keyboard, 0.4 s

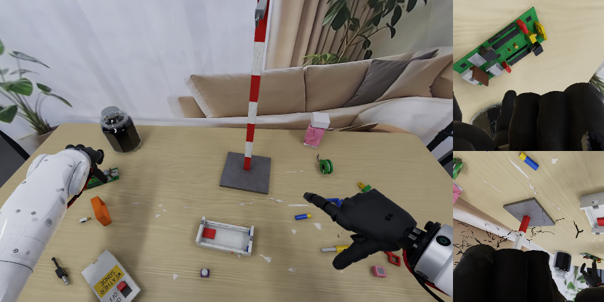R 226 425 181, -41 91 9, 24 20 -95, 97, tips -39 -76 210, -22 -215 207, -4 -128 129, 4 -129 100, 23 -132 101. L -454 556 417, 0 100 -1, -54 1 84, 70, tips -43 113 201, -25 202 197, -21 139 96, -6 135 87, 10 128 81. Camera 621, -1 74 68, 100 1 0

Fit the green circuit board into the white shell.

L> a16 f20 w6 z4
